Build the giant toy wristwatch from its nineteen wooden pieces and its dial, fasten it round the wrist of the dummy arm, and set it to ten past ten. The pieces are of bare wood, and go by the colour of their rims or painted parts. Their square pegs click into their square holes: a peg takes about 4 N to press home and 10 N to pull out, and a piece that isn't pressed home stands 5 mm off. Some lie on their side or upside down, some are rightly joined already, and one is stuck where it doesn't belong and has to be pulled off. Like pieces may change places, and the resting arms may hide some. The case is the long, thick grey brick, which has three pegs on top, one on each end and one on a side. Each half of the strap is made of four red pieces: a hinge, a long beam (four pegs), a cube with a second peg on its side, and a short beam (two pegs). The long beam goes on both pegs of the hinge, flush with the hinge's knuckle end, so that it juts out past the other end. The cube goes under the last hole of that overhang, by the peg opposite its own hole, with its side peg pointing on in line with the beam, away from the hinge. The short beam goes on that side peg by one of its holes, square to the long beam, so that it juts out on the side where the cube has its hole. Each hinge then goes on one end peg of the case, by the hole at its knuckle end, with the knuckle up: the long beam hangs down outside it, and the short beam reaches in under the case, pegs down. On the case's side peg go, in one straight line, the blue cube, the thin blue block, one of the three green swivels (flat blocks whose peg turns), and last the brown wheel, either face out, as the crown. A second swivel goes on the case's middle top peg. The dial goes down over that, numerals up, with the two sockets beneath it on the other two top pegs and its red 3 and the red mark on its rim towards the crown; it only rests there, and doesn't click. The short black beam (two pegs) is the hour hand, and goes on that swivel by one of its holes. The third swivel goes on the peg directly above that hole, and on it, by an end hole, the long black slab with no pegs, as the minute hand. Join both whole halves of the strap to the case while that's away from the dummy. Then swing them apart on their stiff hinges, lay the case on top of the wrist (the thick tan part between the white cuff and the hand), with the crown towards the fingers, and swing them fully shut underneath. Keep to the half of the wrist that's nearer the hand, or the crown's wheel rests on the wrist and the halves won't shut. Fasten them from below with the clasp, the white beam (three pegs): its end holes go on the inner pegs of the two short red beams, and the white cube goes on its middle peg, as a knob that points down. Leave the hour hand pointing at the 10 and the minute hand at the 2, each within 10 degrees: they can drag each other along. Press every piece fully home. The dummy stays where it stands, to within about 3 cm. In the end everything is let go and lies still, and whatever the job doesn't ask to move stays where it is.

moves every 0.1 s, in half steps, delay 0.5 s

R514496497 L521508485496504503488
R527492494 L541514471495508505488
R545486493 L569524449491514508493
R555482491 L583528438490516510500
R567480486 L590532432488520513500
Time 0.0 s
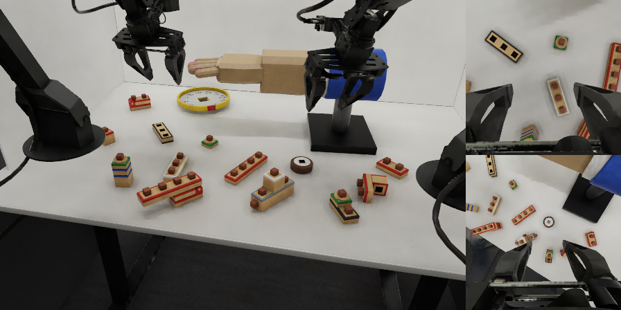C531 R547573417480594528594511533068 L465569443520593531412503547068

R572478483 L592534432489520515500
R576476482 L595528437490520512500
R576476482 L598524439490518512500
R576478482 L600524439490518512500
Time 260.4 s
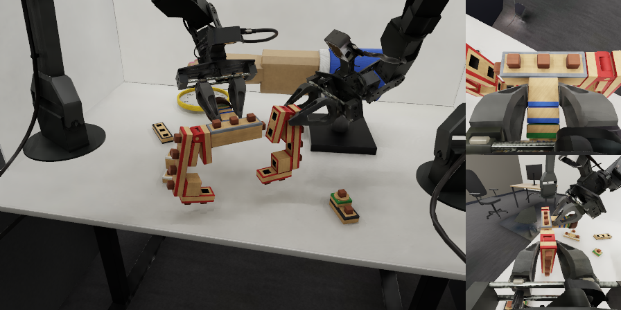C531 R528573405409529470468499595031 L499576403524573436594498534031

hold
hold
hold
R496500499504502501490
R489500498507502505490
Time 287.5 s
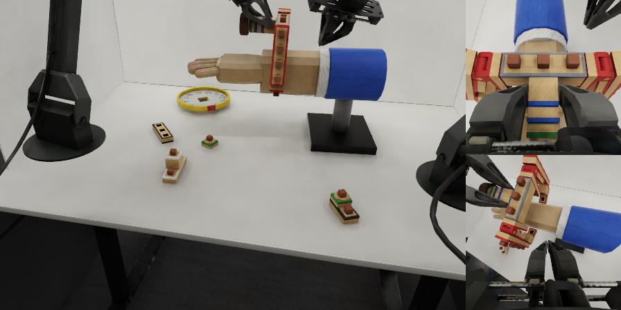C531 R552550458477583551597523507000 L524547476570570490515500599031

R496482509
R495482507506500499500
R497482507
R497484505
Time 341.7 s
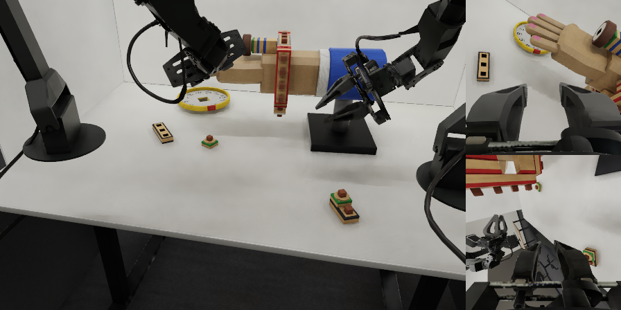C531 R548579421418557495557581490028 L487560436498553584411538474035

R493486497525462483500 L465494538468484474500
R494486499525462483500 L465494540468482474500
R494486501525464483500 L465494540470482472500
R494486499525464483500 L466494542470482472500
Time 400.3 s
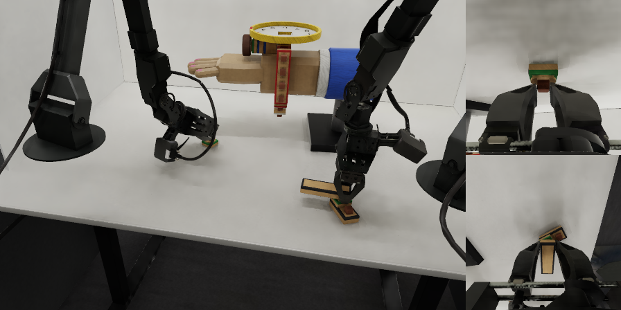C531 R556610395501600501471501404031 L488609460545571554577500436012

L566492384502544498490
L563496387502544498490
L563500387500542498490
L549520410500534500490
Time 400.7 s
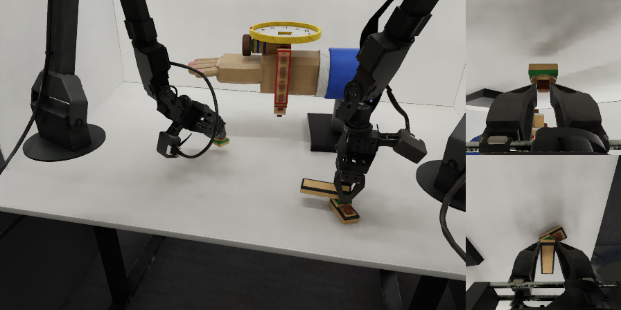C531 R556610395501600501471501404031 L500604442557571541559500419012

L531540434500524500490
L512534467498510500490
L506514489
hold
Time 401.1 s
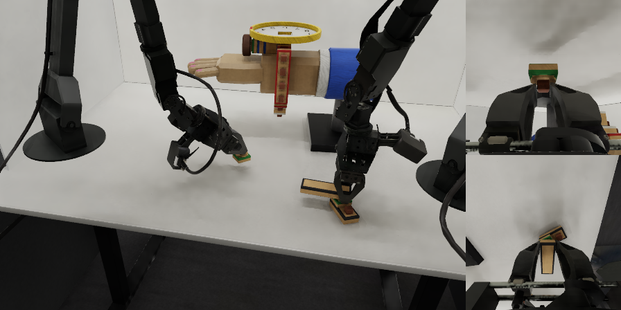C531 R556610395501600501471501404031 L510604425566570527538500408012

hold
hold
L500506500
L500510500
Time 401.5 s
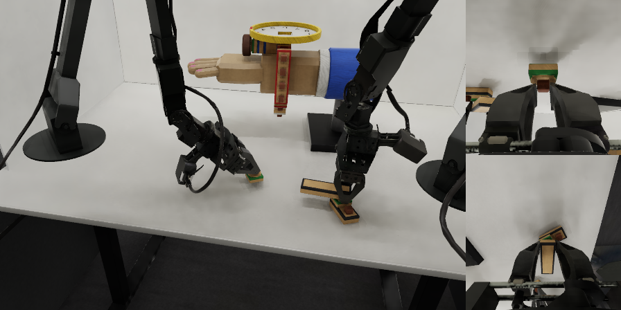C531 R556610395501600501471501404031 L514609417568570520528500404012

L500512500502500500490
L500512500
L502510500
L502508498
L500506500
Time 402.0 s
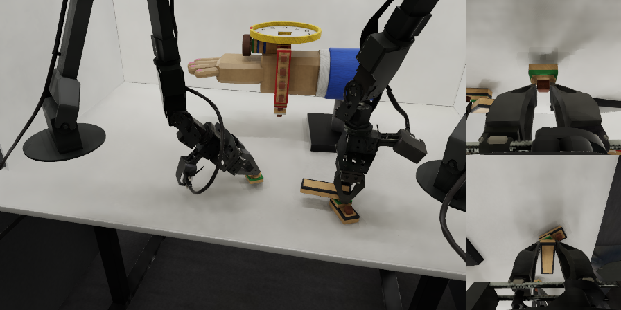C531 R556610395501600501471501404031 L514610417568570520529499404012

L500506500
L500508500
L500500500
L500500500
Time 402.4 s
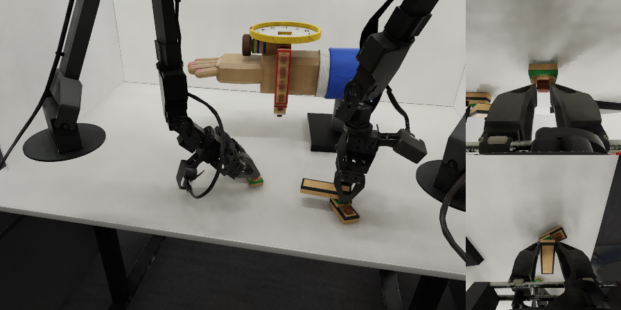C531 R556610395501600501471501404031 L514612417568570521529500404012

L498498498
L498498498
L498496498
L493502497
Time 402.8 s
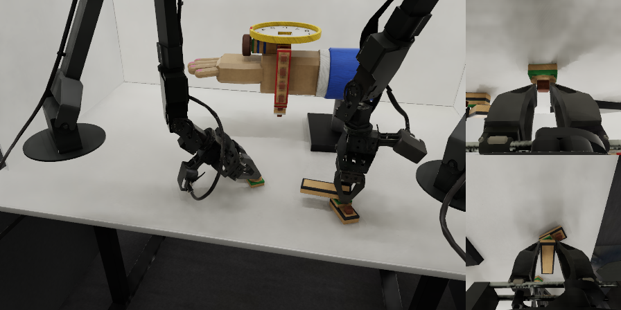C531 R556610395501600501471501404031 L515612417569569521529500404012

L491504496498500502490
L489506494
L489506494
L489506496
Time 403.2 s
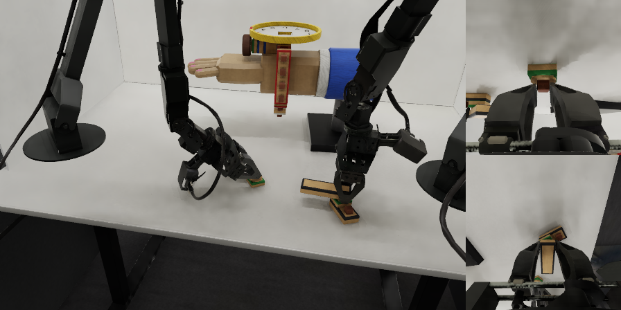C531 R556610395501600501471501404031 L515612417569570521528501404012

L491504494498512502490
L491506494498524502490
R502502498 L492504500498530502490
L492504500498532502490
R501502496 L492504500498532502490
L491506498498532502490
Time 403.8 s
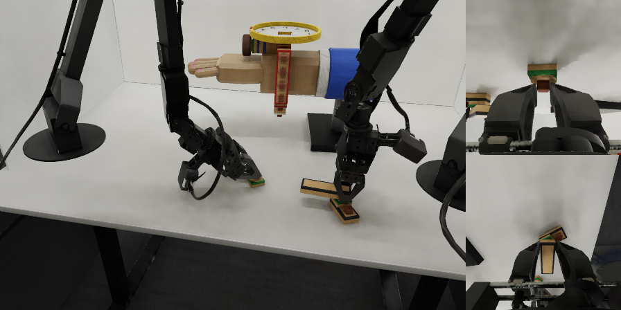C531 R556610395501600501471501404031 L515612417570569518524501403012

R501502496 L492504500498532502490
L494504499498534502490
L494504499498536502490
L494504499500534502490
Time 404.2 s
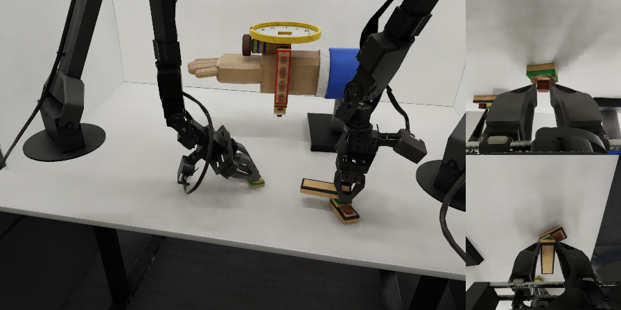C531 R556610395501600501471501404031 L515612416572569505507500400012

L494504499500522502490
L494504499500510502490
L496500503
L501496506500500500490
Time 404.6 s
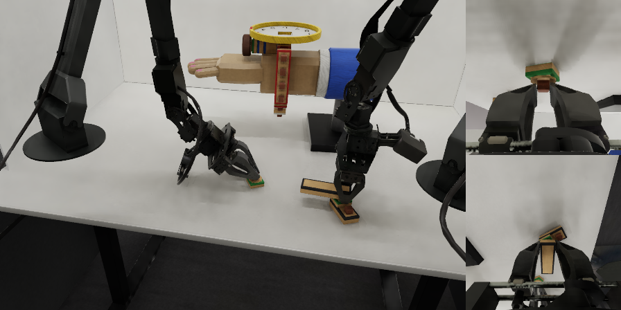C531 R556610395501600501471501404031 L515612416571569490486500401012

L501496504
L499496504
L499496504
L499498504
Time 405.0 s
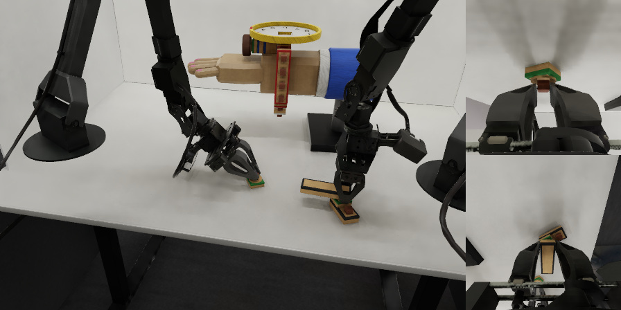C531 R556610395501600501471501404031 L515612416570569483477500403012

L499498504
L499498504
L499498504
L499496504
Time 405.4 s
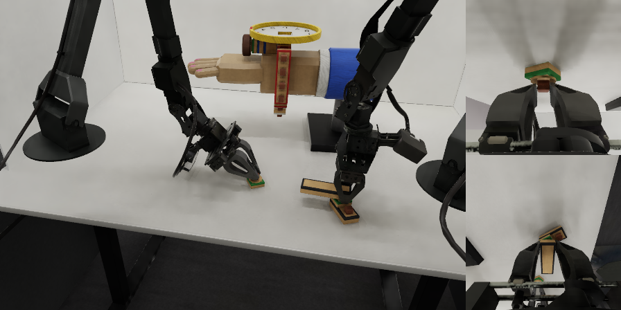C531 R556610395501600501471501404031 L515612416570570483476500403012

L498498502
L499498504
hold
hold
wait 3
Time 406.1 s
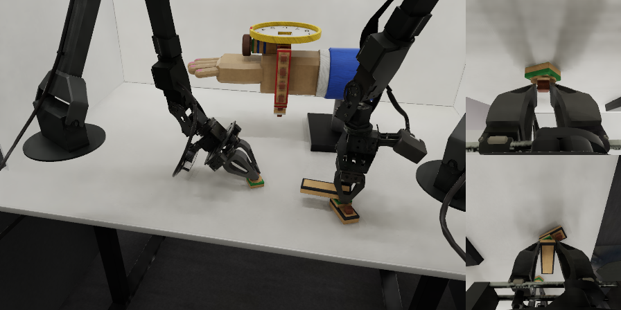C531 R556610395501600501471501404031 L515612416570570483476500403012

L502498500500500498519
L502498498500500500519
L500498500500500500515
hold
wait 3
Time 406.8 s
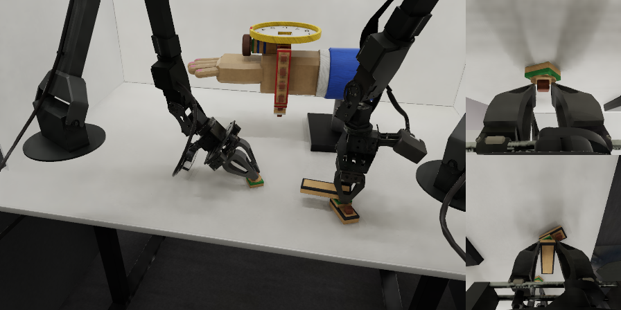C531 R556610395501600501471501404031 L515612417570570484477500403028

R494476501500494500490 L490490502
R489450504500490500490 L478478504
R469444517500476500490 L459466510504498499500
R446452534502462502490 L446458515506496499500
R434466538502456502490 L434454518510494500500
R431474541502454502490 L429452523515492501500
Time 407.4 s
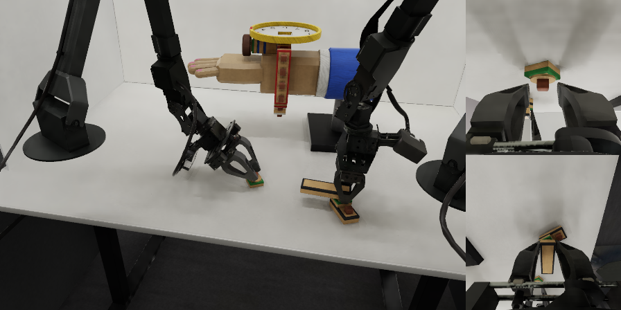C531 R556609394501600500471501404031 L515611417570570483476500403030

R431480541502454502490 L427454523518490500500
R429482543502454502490 L426456526520490500500
R429482543502454502490 L426458526520490500500
R429482541503454504490 L426458527521490502500
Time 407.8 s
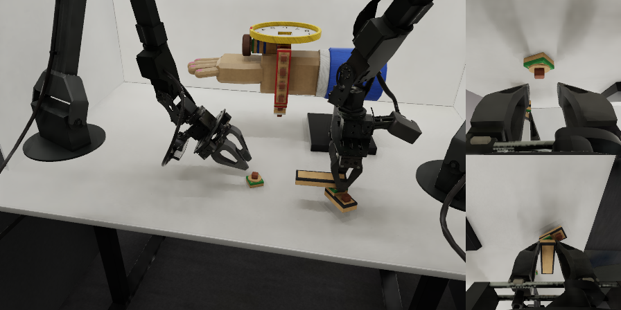C531 R550602397502600500490500401031 L507604420571569488478505402030

R431482541503454504490 L428456525521490502500
R429480543503456504490 L428456525520490500500
R427480542502456502490 L427456523520490500500
R427480542502454502490 L428458525518488500500
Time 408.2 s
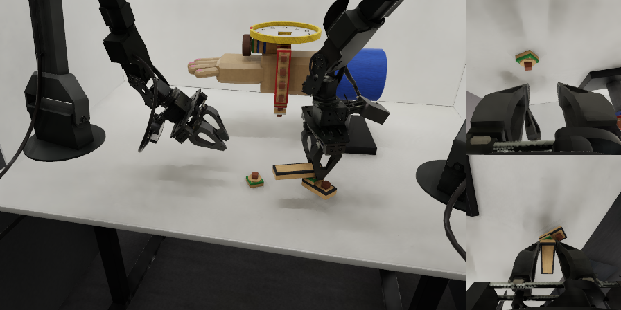C531 R540600403502600499518499402031 L495594425572569501485517403030

R427484542503454504490 L430460525518490500500
R428486539503454504490 L431462524516490499500
R438506535503462504490 L444470518514492499500
R445522532503470504490 L455474518512494500500
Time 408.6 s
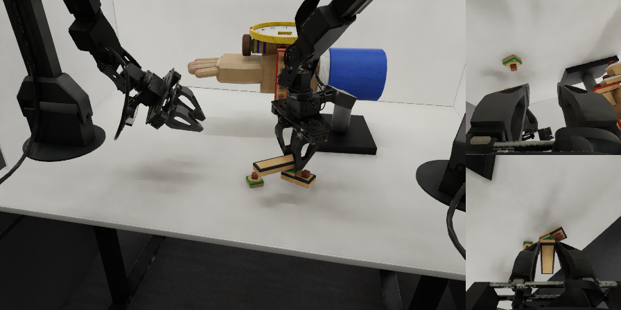C531 R529599409502600499544498410031 L482585431572568516492531405030

R464516522503484505490 L474486512506498501500
R475498515505494505490 L487496507
R482486514505498505490 L497500507
R482486514505498505490 L499502506
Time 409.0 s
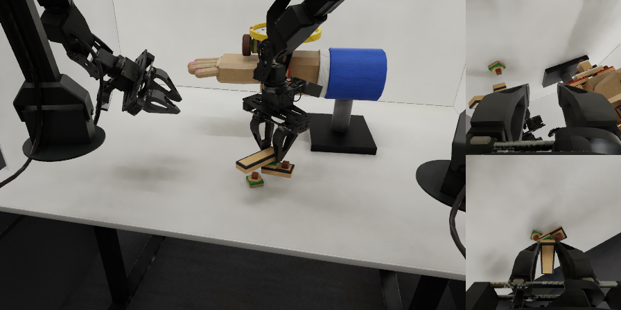C531 R520599414502600498567497426031 L470578435570565529499542409030

R484486511505498505490 L499502506
R484486510505498503490 L499502506
R487488509 L499502504
R491490506
